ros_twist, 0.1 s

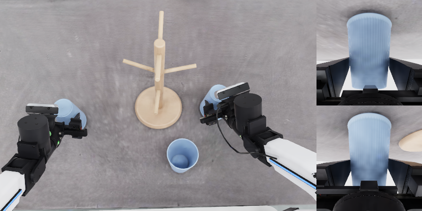R 364 -182 75, 77 26 -58, -32 95 0, 66. L 325 253 79, 80 -12 -59, 14 99 0, 66. Camera -3 1 850, 41 -1 -91, -3 -100 0

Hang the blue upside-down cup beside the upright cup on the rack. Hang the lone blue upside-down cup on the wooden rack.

right_twist: {linear: {x: -0.001, y: -0.002, z: 0.140}, angular: {x: 0.53, y: 0.11, z: -0.27}}
right_gripper: {position: 0.025}
left_twist: {linear: {x: 0.042, y: -0.038, z: 0.129}, angular: {x: -0.56, y: 0.17, z: 0.16}}
left_gripper: {position: 0.025}
